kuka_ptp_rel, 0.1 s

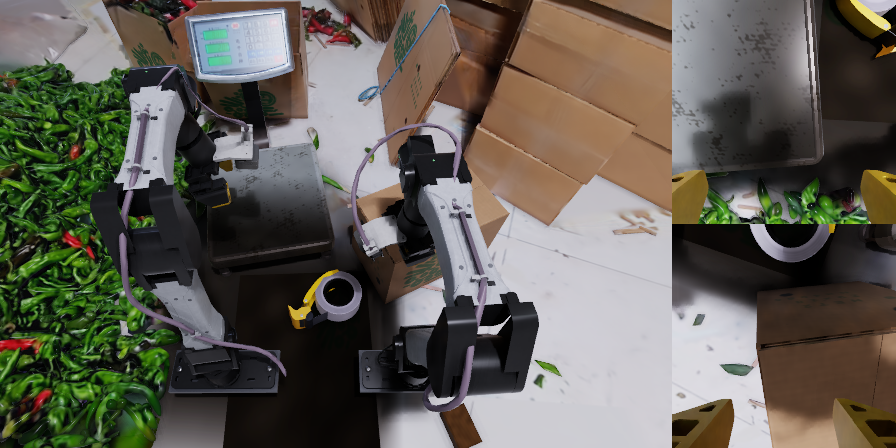R joints 3 68 63 -79 -4 -108, 197 -161 263, 10 8 -99, 92 36 12, 49. L joints 8 100 101 -91 16 93, 314 182 308, 4 -27 -96, -100 -10 -1, 77. Camera -190 -34 934, 54 0 -84, 0 -100 0

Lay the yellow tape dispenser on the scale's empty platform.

R: PTP_REL {A1 6.88, A2 1.45, A3 -3.51, A4 3.43, A5 1.15, A6 2.50}
R: GRIP(48.5)
L: PTP_REL {A1 4.35, A2 -0.59, A3 0.49, A4 0.16, A5 -0.66, A6 1.98}
L: GRIP(75.8)
